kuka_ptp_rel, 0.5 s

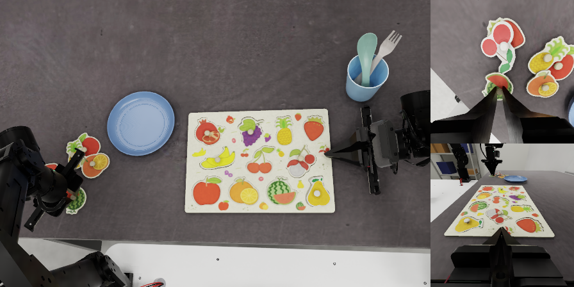R joints 7 112 42 -7 -68 -76, 266 -110 13, -3 93 -37, 100 3 0, 0. L joints 31 78 39 -47 -2 -29, 173 415 18, 3 6 -100, 88 -48 0, 11. Camera -3 1 842, 33 14 -93, 4 -99 -13

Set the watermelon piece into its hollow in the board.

R: PTP_REL {A1 0.09, A2 -0.20, A3 -0.01, A4 -0.17, A5 0.29, A6 0.09}
L: PTP_REL {A1 -1.04, A2 -2.72, A3 4.94, A4 -8.59, A5 0.18, A6 -1.12}
L: GRIP(0.0)
